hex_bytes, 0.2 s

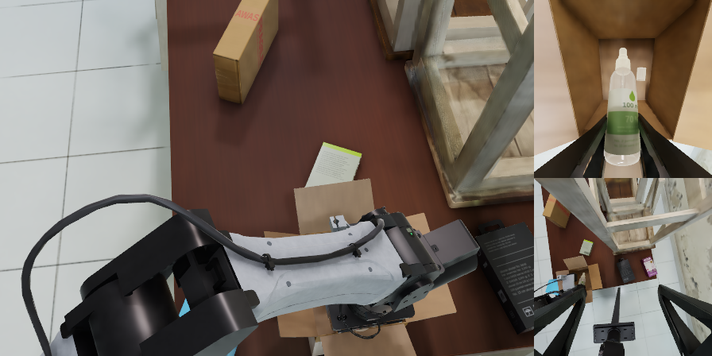R 360 354 273, 1 88 48, 100 0 -2, 98. L 111 727 219, -4 99 13, 99 2 17, 35. Camera 850, -1 86 51, 100 1 0

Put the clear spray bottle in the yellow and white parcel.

8008008008008008000008027FC86180B7FD803B11
